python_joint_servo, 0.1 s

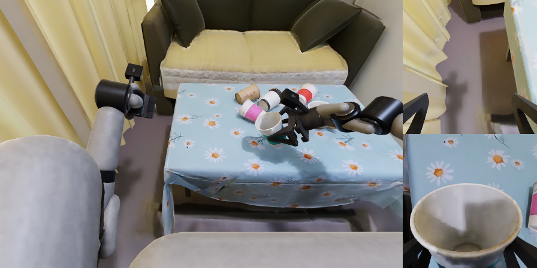R joints -15 73 -21 -123 32 16 -45, 499 -161 110, 28 71 -65, 95 -29 8, 69. L joints -4 19 5 -130 6 80 -4, 589 274 134, 74 11 -66, -4 -98 -21, 89. Torso joints 320. Base. Camera 64 59 534, 70 0 -71, 0 -100 0
right.servo_j([-0.258, 1.280, -0.374, -2.144, 0.558, 0.284, -0.788])
right.gripper.move(0.069)
left.servo_j([-0.062, 0.331, 0.079, -2.269, 0.100, 1.400, -0.068])
left.gripper.move(0.089)
torso.move(0.320)
base.move(0.000, 0.000, 0.000)

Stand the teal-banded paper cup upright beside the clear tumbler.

right.servo_j([-0.143, 1.389, -0.319, -2.095, 0.695, 0.058, -0.750])
right.gripper.move(0.068)
left.gripper.move(0.090)
